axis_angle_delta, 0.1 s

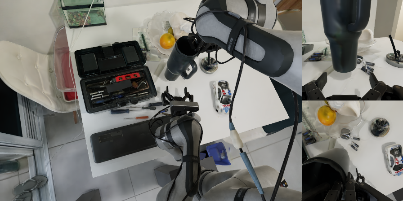R 499 -401 275, -1 0 -100, -51 -86 1, 7. L 444 -352 67, 92 -31 -23, -32 -95 0, 89. Camera 201 -16 872, 24 -23 -94, -30 -94 15

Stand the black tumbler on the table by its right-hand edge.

right position: 0.0 -0.5 0.4; rotation: 0.00 -0.09 1.00 1.4; gripper: 0.0
left position: 0.0 0.0 0.0; rotation: 0.65 -0.76 0.11 0.1
